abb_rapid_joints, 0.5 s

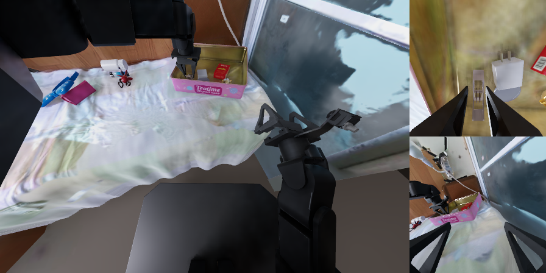R joints 18 -1 10 -143 -9 -15 31, 432 -175 92, 100 2 3, 3 -95 -32, 99. L joints 94 -14 -109 61 114 39 -70, 702 96 32, 5 -1 -100, -10 -99 0, 33. Torso joints 289. Base. Camera 216 24 326, 51 1 -86, 1 -100 0
T_ROB_R: MoveAbsJ [17.6,-0.7,9.9,-142.7,-8.6,-14.6,31.0], vmax, fine, tool0;
T_ROB_R: g_MoveTo 99.4;
T_ROB_L: MoveAbsJ [94.5,-13.5,-108.8,61.4,113.7,38.5,-70.1], vmax, fine, tool0;
T_ROB_L: g_MoveTo 32.8;
Set_torso [289.4];
Set_base [0.0,0.0,0.0];

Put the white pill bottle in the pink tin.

T_ROB_L: MoveAbsJ [100.1,-14.1,-108.7,64.1,113.4,37.9,-75.7], vmax, fine, tool0;
T_ROB_L: g_MoveTo 35.0;
